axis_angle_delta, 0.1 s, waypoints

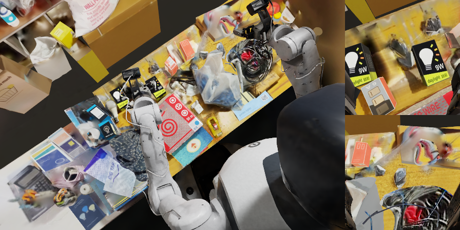R 564 -254 327, 81 11 -57, 14 -99 2, 120. L 552 236 199, 78 -8 -62, -12 -99 -2, 117. Camera 175 226 1129, 20 -7 -98, -39 -92 -1

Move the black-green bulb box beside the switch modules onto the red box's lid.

left position: -0.7 -3.0 -2.5; rotation: -0.04 0.53 0.84 8.3; gripper: 9.8
